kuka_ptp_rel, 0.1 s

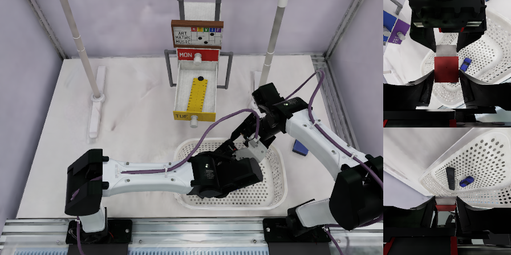R joints 22 79 61 -56 -18 66, 220 -128 144, 12 38 -92, -65 -67 -36, 56. L joints -81 101 81 -36 -40 -16, 165 -85 160, 70 -31 -64, -64 -67 -37, 63. Camera -175 0 944, 51 2 -86, 0 -100 -2

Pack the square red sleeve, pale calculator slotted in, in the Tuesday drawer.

R: GRIP(50.1)
L: PTP_REL {A1 0.06, A2 -0.03, A3 -0.03, A4 0.04, A5 0.03, A6 0.06}
L: GRIP(21.8)
